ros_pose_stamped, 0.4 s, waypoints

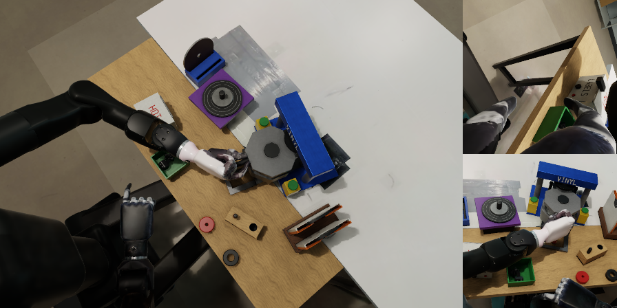R 227 66 85, 4 79 -61, 45 53 72, 48, tips -19 75 183, -19 138 191, -27 87 128, -44 92 126, -64 97 121. L 536 -25 119, 98 -18 -7, -18 -98 2, 9, tips -2 108 162, -4 145 167, 13 111 115, 30 104 112, 46 110 111. Camera 399 -187 917, 13 24 -96, 85 -52 -1
right_pose: {position: {x: 0.2270, y: 0.0657, z: 0.0853}, orientation: {x: -0.216, y: -0.871, z: -0.433, w: 0.086}}
right_gripper: {position: 0.0480}
right_thumb: {thumb_x: -0.0193, thumb_y: 0.0753, thumb_z: 0.1832}
right_index: {index_x: -0.0192, index_y: 0.1384, index_z: 0.1911}
right_middle: {middle_x: -0.0268, middle_y: 0.0871, middle_z: 0.1280}
right_ring: {ring_x: -0.0443, ring_y: 0.0919, ring_z: 0.1256}
right_little: {little_x: -0.0640, little_y: 0.0972, little_z: 0.1210}
left_pose: {position: {x: 0.5365, y: -0.0252, z: 0.1190}, orientation: {x: 0.729, y: -0.057, z: 0.679, w: 0.069}}
left_gripper: {position: 0.0090}
left_thumb: {thumb_x: -0.0020, thumb_y: 0.1085, thumb_z: 0.1617}
left_index: {index_x: -0.0035, index_y: 0.1450, index_z: 0.1670}
left_middle: {middle_x: 0.0126, middle_y: 0.1111, middle_z: 0.1149}
left_ring: {ring_x: 0.0298, ring_y: 0.1044, ring_z: 0.1120}
left_little: {little_x: 0.0458, little_y: 0.1099, little_z: 0.1115}

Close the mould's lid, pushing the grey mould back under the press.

right_pose: {position: {x: 0.2271, y: 0.0657, z: 0.0854}, orientation: {x: -0.216, y: -0.871, z: -0.433, w: 0.086}}
right_gripper: {position: 0.0455}
right_thumb: {thumb_x: -0.0193, thumb_y: 0.0745, thumb_z: 0.1833}
right_index: {index_x: -0.0191, index_y: 0.1387, index_z: 0.1911}
left_pose: {position: {x: 0.5679, y: -0.0322, z: 0.1133}, orientation: {x: 0.733, y: -0.061, z: 0.674, w: 0.064}}
left_gripper: {position: 0.0053}
left_thumb: {thumb_x: -0.0020, thumb_y: 0.1078, thumb_z: 0.1619}
